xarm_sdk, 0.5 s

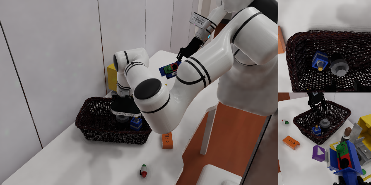R 291 -153 186, 34 55 -77, 90 -44 9, 28. L 386 172 133, 34 -37 -87, 87 48 13, 44. Camera -50 783 731, 42 -70 -58, -86 -51 0
right.set_servo_cartesian([290.9, -153.4, 185.8, 173.5, -39.6, 68.3])
right.set_gripper_position(383)
left.set_servo_cartesian([385.7, 172.2, 133.0, 171.2, 28.9, 114.8])
left.set_gripper_position(597)

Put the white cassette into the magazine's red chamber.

right.set_servo_cartesian([291.0, -153.3, 185.9, 173.5, -39.6, 68.3])
right.set_gripper_position(0)
left.set_servo_cartesian([370.7, 191.9, 140.1, 157.4, 22.6, 91.6])
left.set_gripper_position(304)
